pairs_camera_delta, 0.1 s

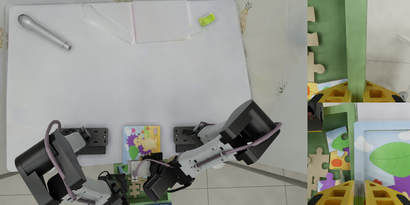R -45 237 816, -59 6 81, 0 -100 7, 9. L -152 316 851, -4 17 98, -100 6 -5, 6. Camera 859, 7 -16 -98

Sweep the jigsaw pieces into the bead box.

R: position x=-2 y=+0 z=-14 rotation rx=-2.8 ry=+0.4 rz=-0.3 grip=-9 | L: position x=+0 y=+0 z=+0 rotation rx=+0.1 ry=+0.1 rz=+0.0 grip=-6
